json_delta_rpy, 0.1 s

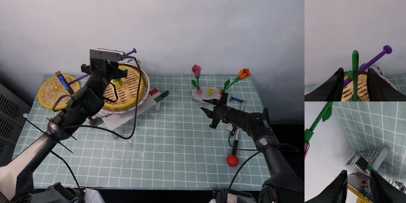R 344 -231 188, 64 50 -58, -76 27 -59, 25. L 413 132 382, 93 -8 -35, -11 -99 -6, 27. Camera -17 -15 849, 50 1 -87, 1 -100 0

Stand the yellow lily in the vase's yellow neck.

{"right": {"grip": 0.26}, "left": {"position": {"x": 3.0, "y": -0.2, "z": -1.0}}}
